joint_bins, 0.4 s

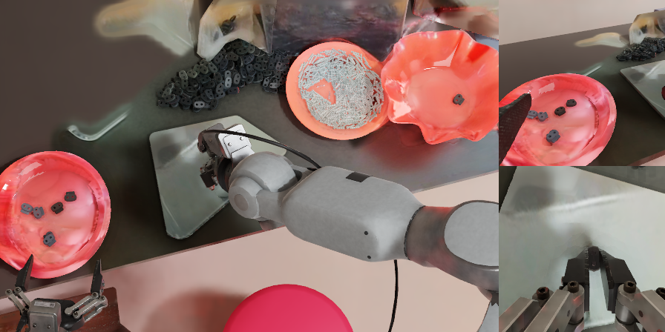R joints 24 64 -88 83 119 -22 29, 600 -17 34, 42 22 -88, 45 -89 0, 13. L joints 101 -65 -28 -127 -20 7 -8, 419 218 146, 95 -12 -28, -12 -99 1, 100. Camera 147 -53 1376, 31 -2 -95, -5 -100 0

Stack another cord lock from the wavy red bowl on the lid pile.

128 128 128 128 128 128 128 68 128 128 128 128 128 128 128 255
